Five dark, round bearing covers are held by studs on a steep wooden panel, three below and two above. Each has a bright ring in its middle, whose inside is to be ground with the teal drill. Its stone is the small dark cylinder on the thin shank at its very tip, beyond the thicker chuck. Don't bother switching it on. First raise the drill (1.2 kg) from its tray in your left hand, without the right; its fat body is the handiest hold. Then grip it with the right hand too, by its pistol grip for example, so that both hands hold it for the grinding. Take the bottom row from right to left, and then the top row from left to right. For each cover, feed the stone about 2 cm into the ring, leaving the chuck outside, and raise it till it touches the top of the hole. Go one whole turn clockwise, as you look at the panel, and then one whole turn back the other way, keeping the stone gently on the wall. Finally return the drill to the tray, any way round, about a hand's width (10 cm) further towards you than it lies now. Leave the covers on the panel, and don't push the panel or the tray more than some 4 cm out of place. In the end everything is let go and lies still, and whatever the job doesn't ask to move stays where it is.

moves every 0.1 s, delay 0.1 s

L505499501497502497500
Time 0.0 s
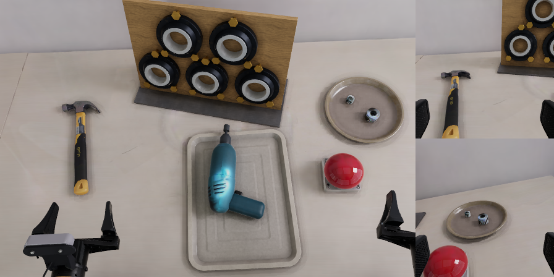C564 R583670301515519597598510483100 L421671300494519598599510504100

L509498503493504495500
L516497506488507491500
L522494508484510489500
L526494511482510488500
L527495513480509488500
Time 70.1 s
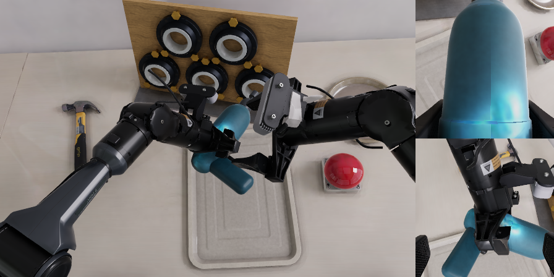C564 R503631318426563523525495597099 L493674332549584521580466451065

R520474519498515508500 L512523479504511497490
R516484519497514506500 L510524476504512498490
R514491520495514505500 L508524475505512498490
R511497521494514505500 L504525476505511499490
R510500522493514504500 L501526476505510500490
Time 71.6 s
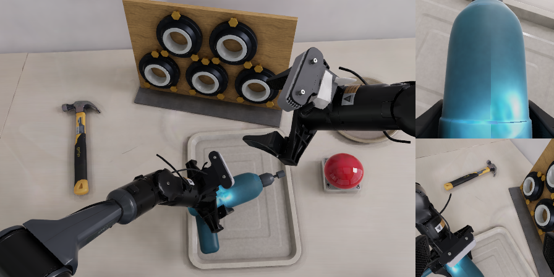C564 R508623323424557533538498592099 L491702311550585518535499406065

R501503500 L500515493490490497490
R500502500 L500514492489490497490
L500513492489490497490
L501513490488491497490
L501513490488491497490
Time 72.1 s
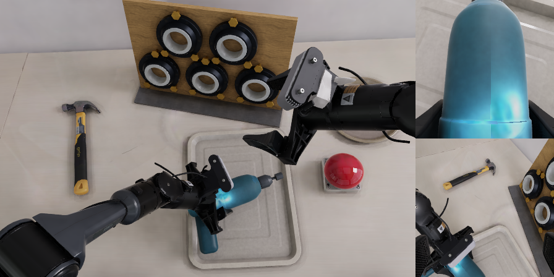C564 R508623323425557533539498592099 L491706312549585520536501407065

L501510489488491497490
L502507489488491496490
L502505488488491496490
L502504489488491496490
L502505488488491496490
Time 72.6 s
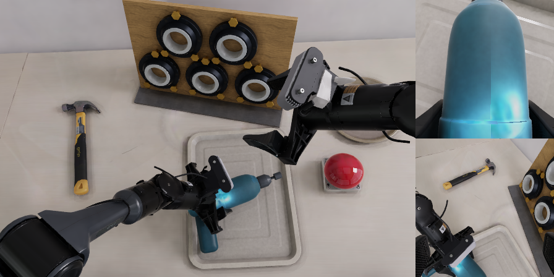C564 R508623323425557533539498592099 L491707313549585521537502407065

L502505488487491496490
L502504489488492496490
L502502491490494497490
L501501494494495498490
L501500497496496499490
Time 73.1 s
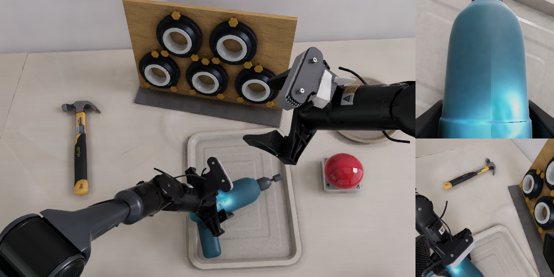C564 R508623323425557533539498592099 L491708310550585516542492410065

hold
hold
hold
hold
L501505500501502499490
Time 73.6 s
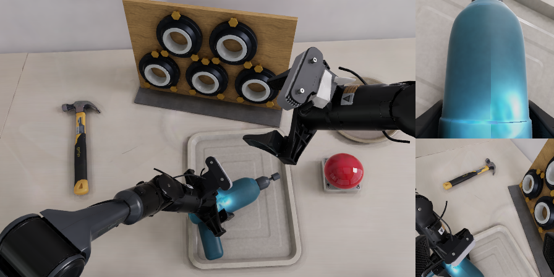C564 R508624323425557533539498592099 L491708310550585516545490411065

L501510500501501498490
L501515500
L500517500501500499490
L498515501
L499512500
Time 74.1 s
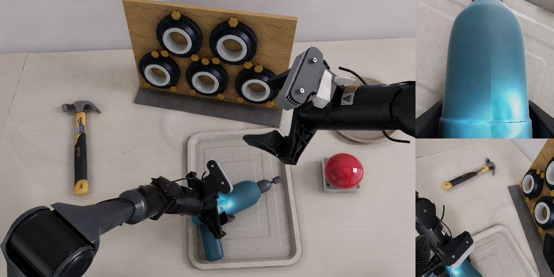C564 R508624323425557533539498592099 L491713310551585516543491410065

L500507499500500499528
L500504498500500499528
L500503497499500499523
L493512492497501503505
L490517490497501505500
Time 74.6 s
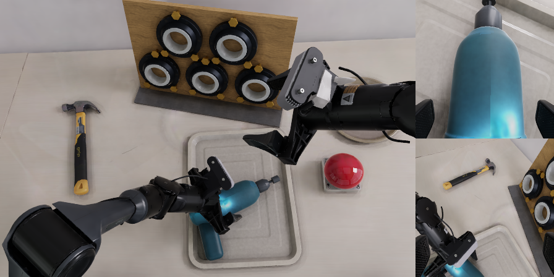C564 R508624323425557533539498592099 L494710312555581520544492411092

L490517490497501505500
L490516490497501505500
L490501493498500501500
L491484496500500498500
L488462496502500494500
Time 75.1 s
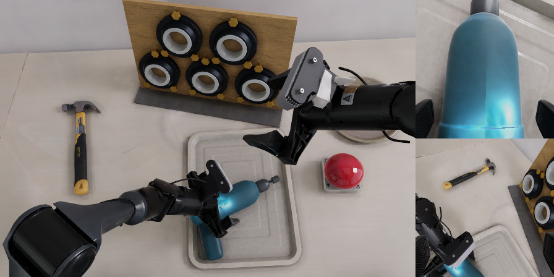C564 R508624323425557533539498592099 L492711310554582518544491411092

L486445496503500491500
L483447492503499492500
L482456490502499494500
L487476492
L492489495
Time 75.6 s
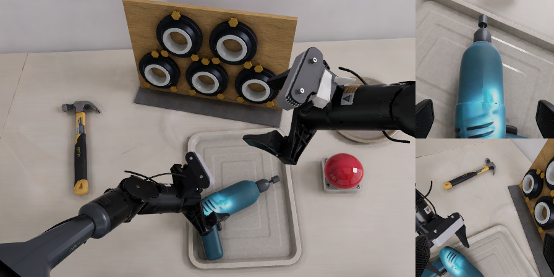C564 R508624323425557533539498592099 L487692309562575523544491410092

L496498497
L498499499
L498499499
L498499499
L499499499
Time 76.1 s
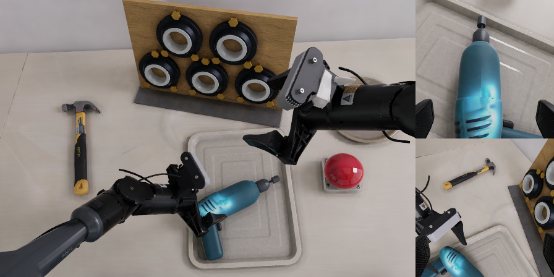C564 R508624323425557533539498592099 L486691308562575522543490410092

hold
hold
hold
hold
hold
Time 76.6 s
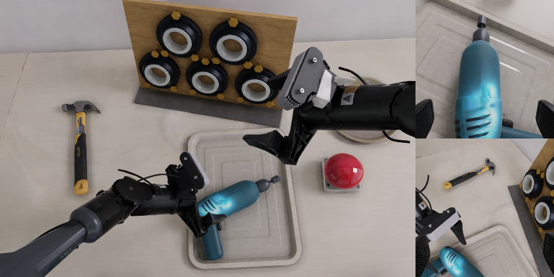C564 R508624323425557533539498592099 L486691308562575522544490411092

hold
hold
hold
hold
hold
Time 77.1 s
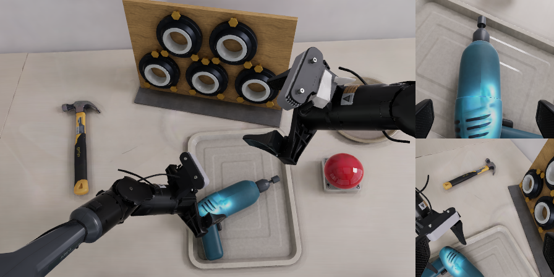C564 R508624323425557533539498592099 L486691308562575522544490411092

hold
hold
hold
hold
hold
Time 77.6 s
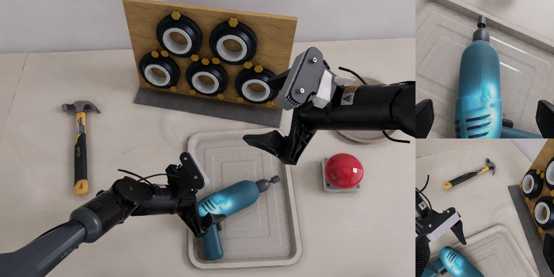C564 R508624323425557533539498592099 L486691308562575522544490411092

done
